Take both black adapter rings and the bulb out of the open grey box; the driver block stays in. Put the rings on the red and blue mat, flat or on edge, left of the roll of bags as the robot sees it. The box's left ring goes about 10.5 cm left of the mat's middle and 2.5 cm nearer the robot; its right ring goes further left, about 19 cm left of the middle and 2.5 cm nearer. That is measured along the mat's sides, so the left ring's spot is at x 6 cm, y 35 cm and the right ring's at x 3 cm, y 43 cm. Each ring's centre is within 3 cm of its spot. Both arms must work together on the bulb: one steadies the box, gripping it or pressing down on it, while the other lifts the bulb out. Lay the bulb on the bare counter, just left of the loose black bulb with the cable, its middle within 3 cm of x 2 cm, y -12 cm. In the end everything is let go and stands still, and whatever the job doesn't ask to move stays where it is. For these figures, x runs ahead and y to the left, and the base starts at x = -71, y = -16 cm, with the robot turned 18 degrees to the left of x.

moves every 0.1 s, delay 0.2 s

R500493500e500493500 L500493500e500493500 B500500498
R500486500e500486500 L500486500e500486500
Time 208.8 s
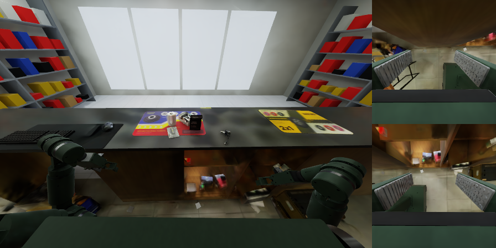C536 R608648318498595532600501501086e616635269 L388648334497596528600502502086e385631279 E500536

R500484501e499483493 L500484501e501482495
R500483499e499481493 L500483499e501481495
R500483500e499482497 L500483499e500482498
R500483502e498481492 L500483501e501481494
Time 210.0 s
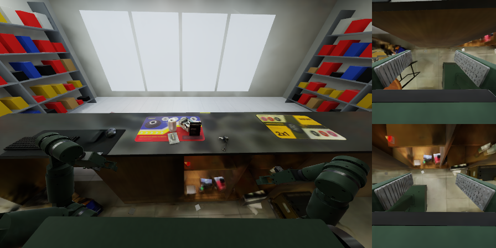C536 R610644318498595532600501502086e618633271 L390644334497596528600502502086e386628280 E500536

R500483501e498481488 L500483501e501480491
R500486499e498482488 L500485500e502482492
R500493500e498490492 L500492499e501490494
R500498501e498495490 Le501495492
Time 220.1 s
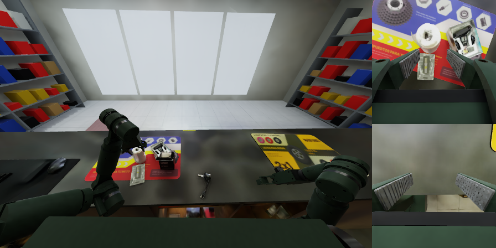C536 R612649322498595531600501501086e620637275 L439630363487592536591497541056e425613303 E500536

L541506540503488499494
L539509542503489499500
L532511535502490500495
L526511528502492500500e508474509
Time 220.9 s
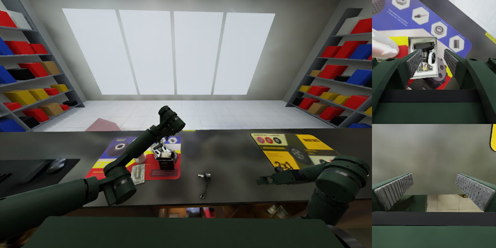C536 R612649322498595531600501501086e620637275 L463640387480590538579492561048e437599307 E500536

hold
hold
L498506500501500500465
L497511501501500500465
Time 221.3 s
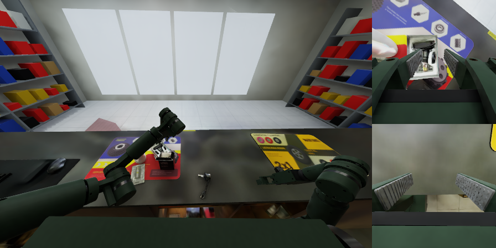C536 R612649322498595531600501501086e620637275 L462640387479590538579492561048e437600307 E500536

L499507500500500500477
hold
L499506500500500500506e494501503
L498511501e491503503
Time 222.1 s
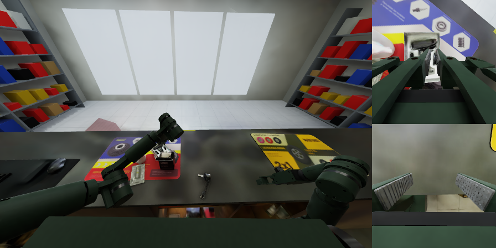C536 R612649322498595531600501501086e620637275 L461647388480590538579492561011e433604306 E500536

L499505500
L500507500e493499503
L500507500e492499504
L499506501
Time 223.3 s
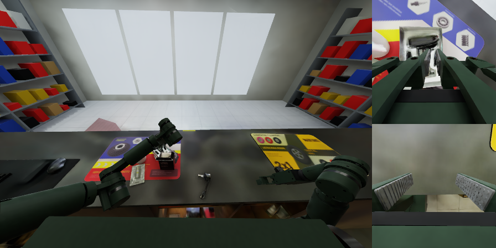C536 R612649322498595531600501501086e620637275 L460652387480590540579491561012e430606306 E500536

L499499498
L500497499
L501498500
L502499501
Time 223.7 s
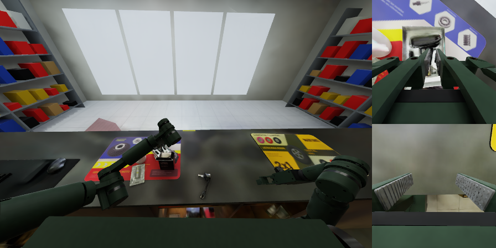C536 R612649322498595531600501501086e620637275 L460652386479590539579492561012e428606307 E500536

L502499502
L502499502
L502499501
hold
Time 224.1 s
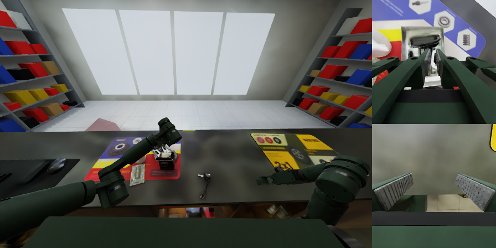C536 R612649322498595531600501501086e620637275 L460652387479590538579492561012e429606307 E500536

L501500501
L501500502e497495504
L502500502e497494504
L501500502
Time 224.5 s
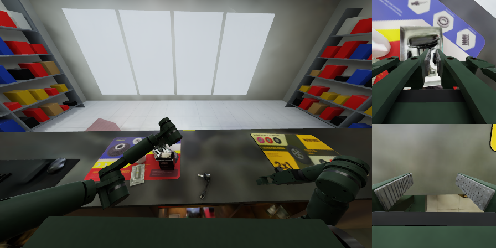C536 R612649322498595531600501501086e620637275 L461652387480590538579492561012e429605308 E500536

hold
hold
hold
hold
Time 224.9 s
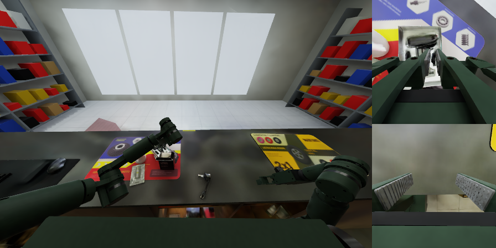C536 R612649322498595531600501501086e620637275 L461652388479590538579492561012e429604309 E500536

hold
L500501500500498500500
L500501501
L501501501499499500500
L500502500
L500502500
L500502500
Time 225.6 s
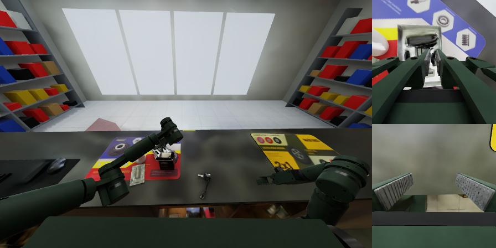C536 R612649322498595531600501501086e620637275 L461653388479590537578492563012e429603309 E500536

L500502500
L500501500500499500495
L499500500500499500495
L499500500500500500495
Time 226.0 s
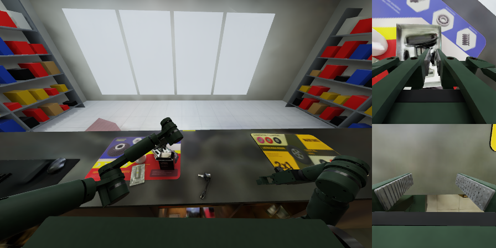C536 R612649322498595531600501501086e620637275 L462653388479590537577492563011e429603309 E500536

L500500500500500500495
L500500500500500500495
L500500500500500500495
L500500500500500500507
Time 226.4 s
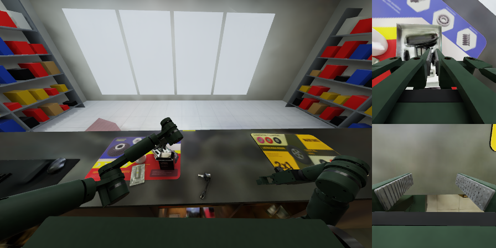C536 R612649322498595531600501501086e620637275 L461653388479590537577492563007e429603309 E500536

hold
hold
hold
L500495500
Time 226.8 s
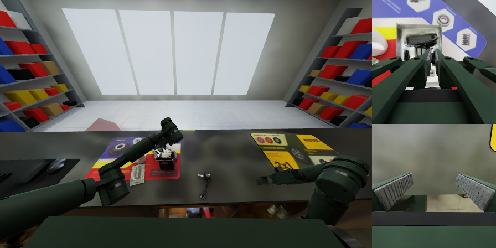C536 R612649322498595531600501501086e620637275 L461654388479590537577492563007e429603309 E500536

L500491500
L500487500
L500485500
L500481500
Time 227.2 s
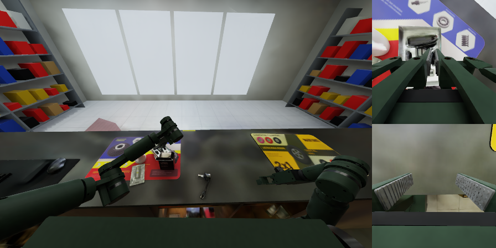C536 R612649322498595531600501501086e620637275 L461650388478590537577492563007e430601310 E500536

L499478500
L499481500
L500484500
L500491500
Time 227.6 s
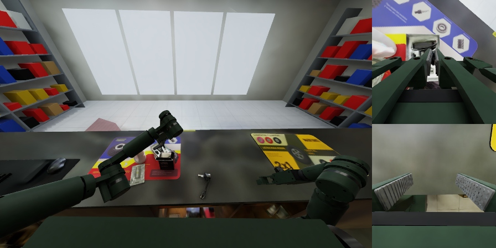C536 R612649322498595531600501501086e620637275 L461641388479590537577492563007e430598311 E500536

L500497500e496497503
Le496498503
hold
hold
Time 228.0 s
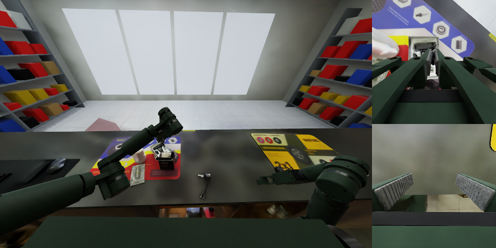C536 R612649322498595531600501501086e620637275 L461640387479590537577492563007e429596312 E500536

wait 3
L492500503500502500500
L483499505500503500500
L470499508500505500500
L460499511500508500500
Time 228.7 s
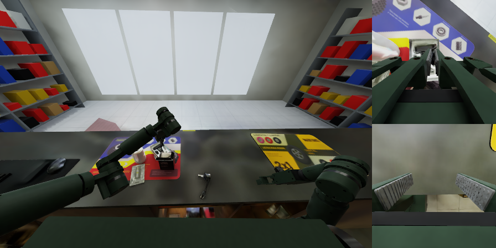C536 R612649322498595531600501501086e620637275 L455639389480590538580492560007e423598313 E500536

L452500513500510500500
L446500515500511500500
L444500512500511500500
L443500508500511500500
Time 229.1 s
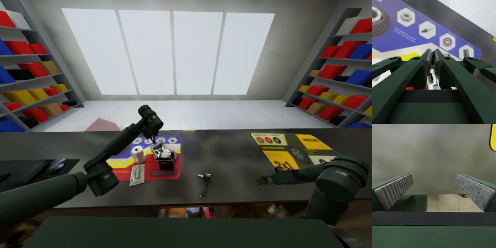C536 R612649322498595531600501501086e620637275 L437639395486590541588492547007e408603313 E500536

L443503501500511500500
L444505494500511500500
L445506486500511500500
L446508481500511500500
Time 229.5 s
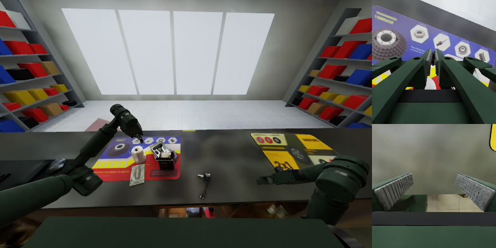C536 R612649322498595532600501501086e620637275 L410640394495590543596492528007e383608307 E500536

L449510476500511500500e460517469
L451511471500511500500e464517465
L454511470500510500500
L456511471500510501500
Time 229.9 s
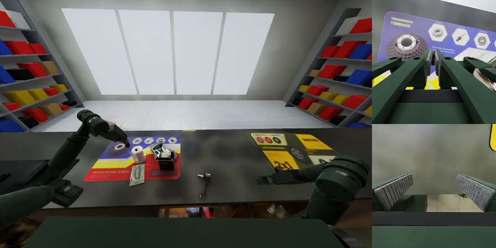C536 R612649322498595532600501501086e620637275 L388644383503590543599491510007e366614294 E500536

L466514478500507501500
L476518484499505500500
L488519491
L497519497
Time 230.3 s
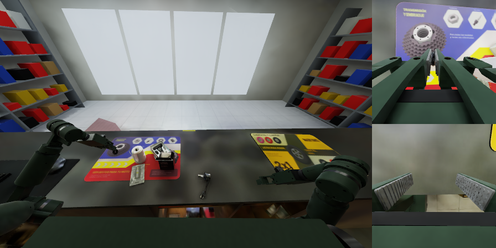C536 R612649322498595532600501501086e620637275 L375650375507590543600492500007e357618283 E500536

L500514499
L500509499
L500504500500500500519
L500501500500500500519
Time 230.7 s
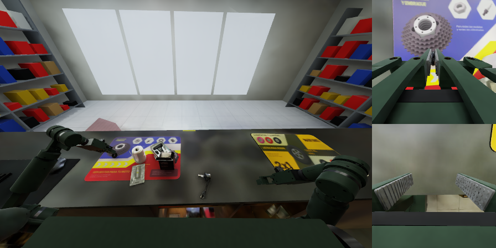C536 R612649322498595532600501501086e620637275 L374656375508590543600492500009e356620279 E500536

L500500500500500500514
hold
hold
hold
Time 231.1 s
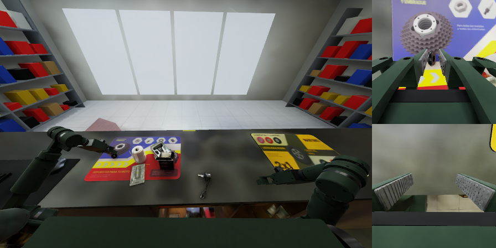C536 R612649322498595532600501501086e620637275 L374656375508590543600492500024e356621278 E500536

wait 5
L500490500
L500480500
L517475505500495501500
L534473509500490502500
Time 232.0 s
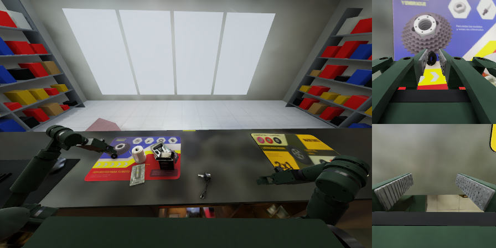C536 R612649322498595532600501501086e620637275 L374652374508590542600492500024e358619282 E500536

L547474513500488502496
L554477514500486502500
L557477514500486502494
L557477514500486502500
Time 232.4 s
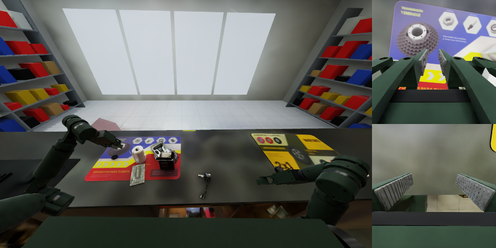C536 R612649322498595531600501501086e620637275 L393642379496591541598495520021e370614297 E500536

L557478513500485502495
L559482510499484503500
L560488506499485503500
L561493502500486502500
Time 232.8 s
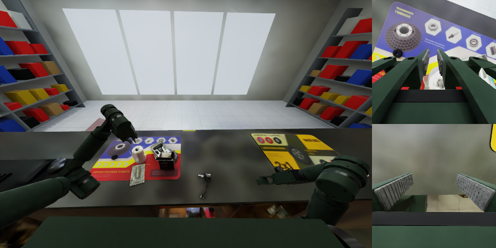C536 R612649322498595531600501501086e620637275 L418634384482591537590500544015e395606311 E500536

L558506494500487502500
L554517487499488502500
L544521486499490501500
L535522487499492501500e535501489
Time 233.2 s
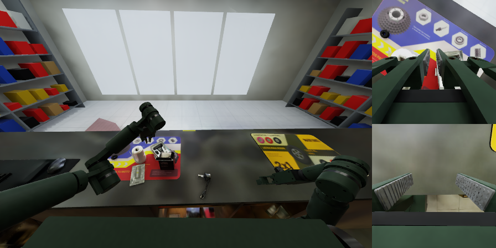C536 R612649322498595531600501501086e620637275 L443637382472591531578503562015e419599314 E500536

L518521493499496501500e519505491
L505518498
L500509499
hold
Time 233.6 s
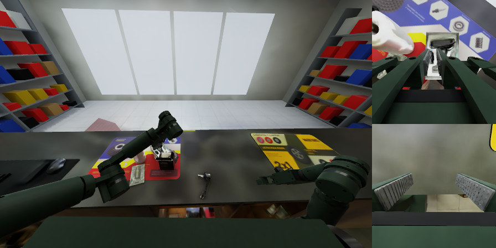C536 R612649322498595531600501501086e620637275 L452646378469591528574504567015e430599310 E500536

hold
hold
L499502501499499501500
L498505502498498503500
L498504502498498503500
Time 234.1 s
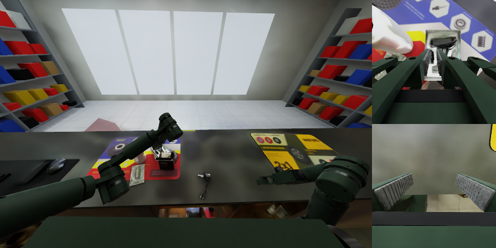C536 R612649322498595531600501501086e620637275 L452647378468591527573506568015e430600310 E500536

L498503501499498502500
L498503501
L499503501499500501500
L500503500e498495503
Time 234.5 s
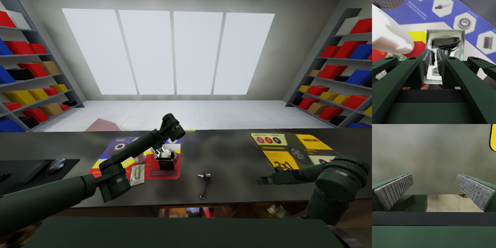C536 R612649322498595531600501501086e620637275 L451649379464590525571509570015e431597311 E500536

L500502500
L498502501
L499503500
L500502500
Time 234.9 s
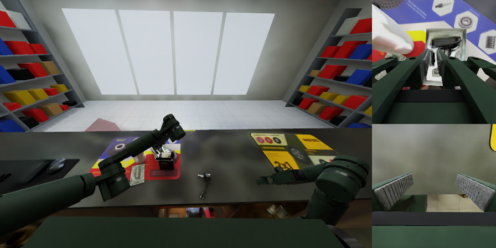C536 R612649322498595531600501501086e620637275 L451650379463590524571511569015e431597311 E500536

L500501500
L500502500
L500502500
L500502500
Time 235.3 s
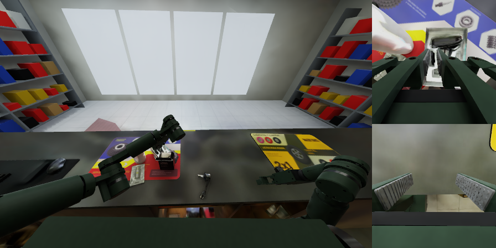C536 R612649322498595531600501501086e620637275 L451651379463590524571510569015e430597311 E500536

L500502500
L500502499
L500502500e497497503
L500502500e497496503
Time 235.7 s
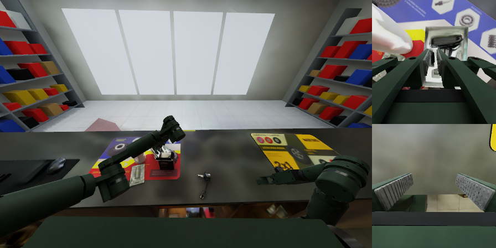C536 R612649322498595531600501501086e620637275 L451652379463590524571511569015e430598311 E500536

L499501501
L500502500
hold
L500501500500499500495
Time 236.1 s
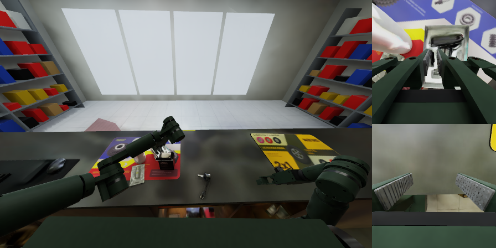C536 R612649322498595531600501501086e620637275 L451654379463590524571511569015e429597311 E500536

L500500500500499500495
L500499500500500500495
L500499500500500500495
L500500500500500500495
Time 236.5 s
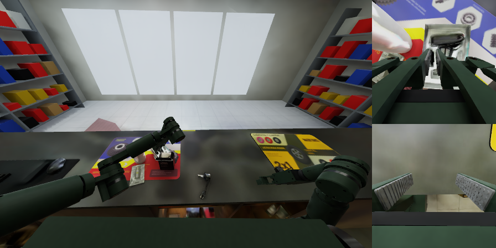C536 R612649322498595531600501501086e620637275 L451654379463590524571511570011e429597311 E500536

L500500500500500500495
L500499500500500500507
hold
hold
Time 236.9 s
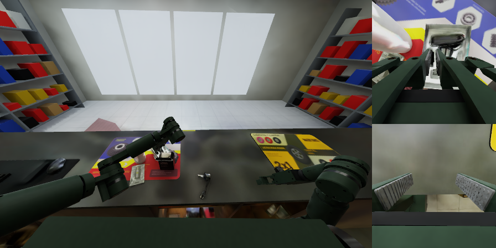C536 R612649322498595531600501501086e620637275 L451654379463590524571511570010e429597311 E500536

hold
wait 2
L500500500500500500514
hold
hold
